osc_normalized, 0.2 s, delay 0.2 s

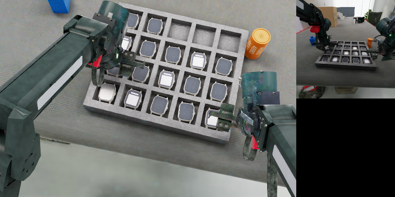R 442 -164 50, 30 -1 -96, 4 100 0, 52. L 523 168 43, 24 -2 -97, 3 100 -1, 40. Camera 178 1 803, 34 8 -94, 22 -97 0

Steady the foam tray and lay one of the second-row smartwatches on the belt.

[0.000, 0.000, 0.000, 0.000, 0.000, 0.000, -0.18, 0.000, 0.000, 0.000, 0.000, 0.000, 0.000, 0.07]
